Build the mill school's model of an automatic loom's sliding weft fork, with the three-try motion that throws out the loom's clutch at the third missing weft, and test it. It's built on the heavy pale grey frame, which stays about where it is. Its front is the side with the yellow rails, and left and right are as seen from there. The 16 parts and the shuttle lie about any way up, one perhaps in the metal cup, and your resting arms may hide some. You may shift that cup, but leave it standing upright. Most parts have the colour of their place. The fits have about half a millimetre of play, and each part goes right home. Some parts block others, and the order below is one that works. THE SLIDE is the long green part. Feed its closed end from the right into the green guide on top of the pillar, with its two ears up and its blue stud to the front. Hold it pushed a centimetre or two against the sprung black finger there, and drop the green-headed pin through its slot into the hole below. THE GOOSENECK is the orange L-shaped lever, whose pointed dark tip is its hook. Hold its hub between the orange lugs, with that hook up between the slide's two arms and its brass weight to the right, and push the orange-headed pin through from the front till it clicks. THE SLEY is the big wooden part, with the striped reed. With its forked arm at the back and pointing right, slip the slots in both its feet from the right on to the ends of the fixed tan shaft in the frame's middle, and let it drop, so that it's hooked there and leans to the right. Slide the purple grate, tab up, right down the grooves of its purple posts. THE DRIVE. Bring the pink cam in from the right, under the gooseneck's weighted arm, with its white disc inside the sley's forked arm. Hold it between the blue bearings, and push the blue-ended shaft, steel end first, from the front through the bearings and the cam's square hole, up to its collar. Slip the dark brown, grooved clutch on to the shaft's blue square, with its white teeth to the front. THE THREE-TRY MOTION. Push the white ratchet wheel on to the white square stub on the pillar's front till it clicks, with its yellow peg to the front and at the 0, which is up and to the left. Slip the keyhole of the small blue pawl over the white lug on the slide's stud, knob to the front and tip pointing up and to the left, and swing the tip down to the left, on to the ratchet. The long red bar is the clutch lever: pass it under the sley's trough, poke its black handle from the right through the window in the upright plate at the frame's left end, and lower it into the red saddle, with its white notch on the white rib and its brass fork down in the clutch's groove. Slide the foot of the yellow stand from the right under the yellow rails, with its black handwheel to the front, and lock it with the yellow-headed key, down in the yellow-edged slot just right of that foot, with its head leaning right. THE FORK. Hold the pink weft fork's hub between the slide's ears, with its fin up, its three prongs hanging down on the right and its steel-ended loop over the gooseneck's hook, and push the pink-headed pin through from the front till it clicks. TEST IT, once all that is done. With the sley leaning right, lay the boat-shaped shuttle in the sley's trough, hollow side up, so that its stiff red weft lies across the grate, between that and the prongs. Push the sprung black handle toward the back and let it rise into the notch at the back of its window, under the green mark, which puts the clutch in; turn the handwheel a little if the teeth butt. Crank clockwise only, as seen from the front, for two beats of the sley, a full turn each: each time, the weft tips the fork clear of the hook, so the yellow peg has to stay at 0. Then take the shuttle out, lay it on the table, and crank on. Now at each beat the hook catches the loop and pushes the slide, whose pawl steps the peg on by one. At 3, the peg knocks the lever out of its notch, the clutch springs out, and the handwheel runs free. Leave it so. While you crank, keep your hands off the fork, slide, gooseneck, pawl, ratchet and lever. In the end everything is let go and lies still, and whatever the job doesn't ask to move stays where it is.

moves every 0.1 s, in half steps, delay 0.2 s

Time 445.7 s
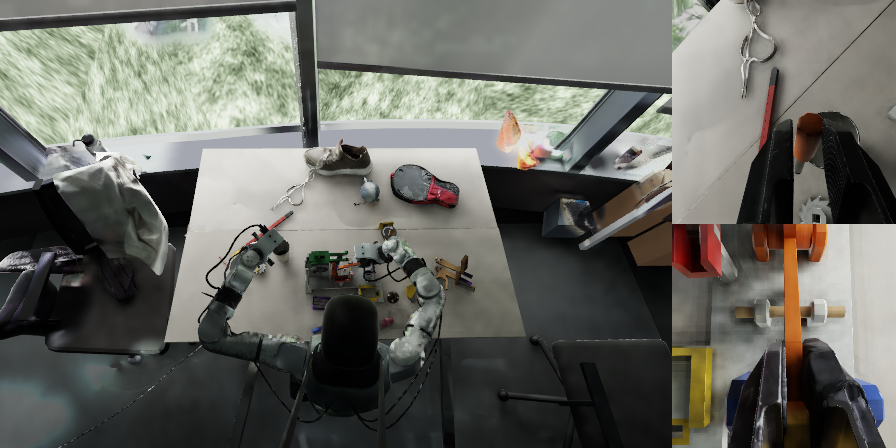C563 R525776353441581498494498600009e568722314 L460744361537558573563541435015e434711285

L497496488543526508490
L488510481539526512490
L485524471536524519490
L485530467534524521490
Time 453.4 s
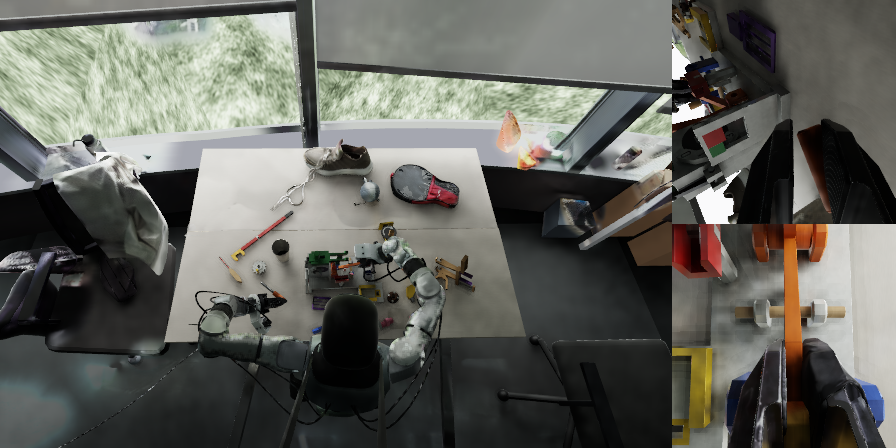C563 R525776353441581498494498600009e568722314 L463779319574562524436577499015e433717284

L461504514498492500490
L463502511498492500490
L469500511500494500490
L469500513500494500490
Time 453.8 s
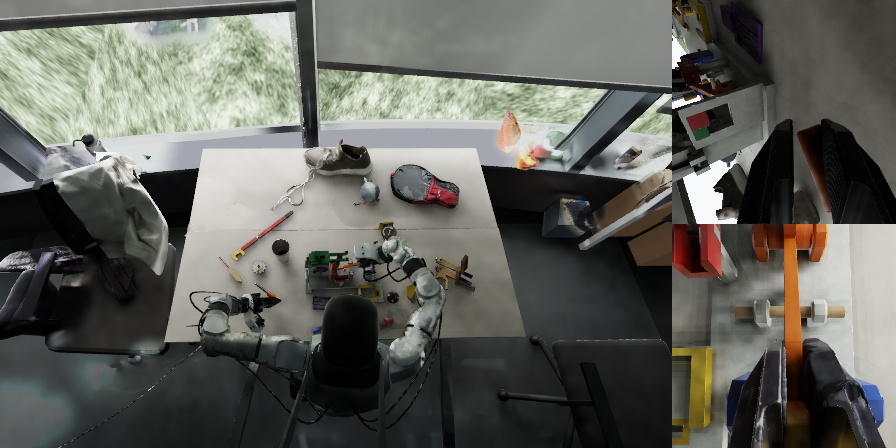C563 R525776353441581498494498600009e568722314 L459781319576561523439579495015e433720285

L469500513500494500490
L471500513500494500490
L475498510500494502490
L481496510502494504490
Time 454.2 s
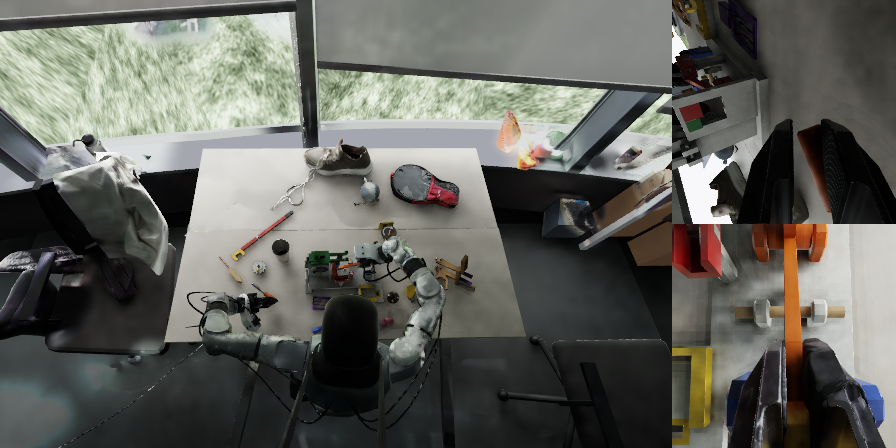C563 R525776353441581498494498600009e568722314 L457782320578559522441580493015e433722286

L485494511504494504490
L487492513504494504490
L485494513504494504490
L485492513504494504490
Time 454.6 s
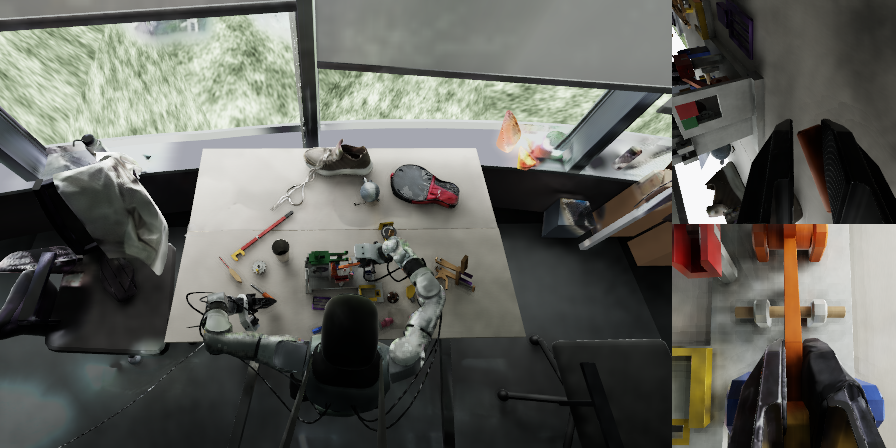C563 R525776353441581498494498600009e568722314 L456783319578559521441580493015e433723286

L487494513504494502490
L495494509
L497496506
L500496504
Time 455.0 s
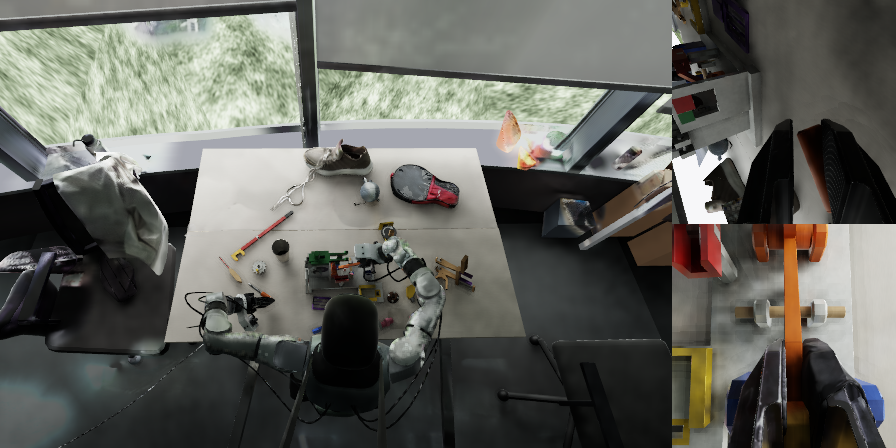C563 R525776353441581498494498600009e568722314 L455782320576561523440579492015e433723286

hold
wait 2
L500500502504498498490
L502500502509496493490
L502502502513494491490
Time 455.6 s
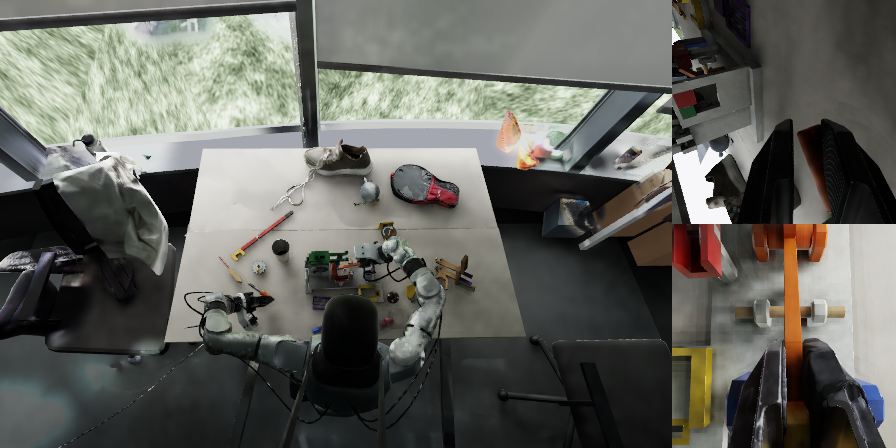C563 R525776353441581498494498600009e568722314 L454782321576560524440580492015e433723286

L502502502513496489490
L504502502513496489490
L502504500513496491490
L502504498513494491490
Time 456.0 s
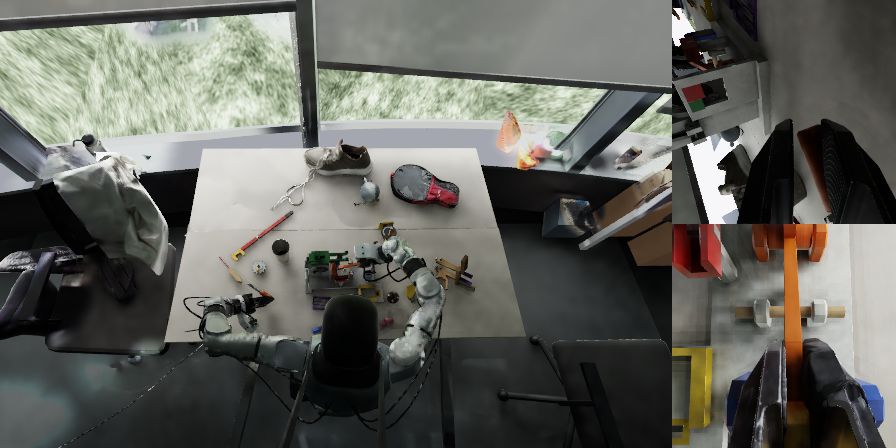C563 R525776353441581498494498600009e568722314 L454782321578554531444583496015e433724285

L504504500513494489490
L502504500513494489490
L502504500513496491490
L500504500511496491490
